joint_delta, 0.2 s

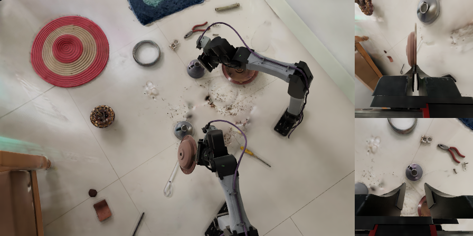R joints 6 110 91 -27 0 0, 505 -255 154, 70 7 -72, 10 -100 0, 55. L joints -42 88 90 -70 -20 20, 276 157 236, 49 2 -87, -73 -53 -43, 4. Camera 298 264 1391, 12 -17 -98, -81 -59 0

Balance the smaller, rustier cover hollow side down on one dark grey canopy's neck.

R500500500500500500501 L401434399667322580496
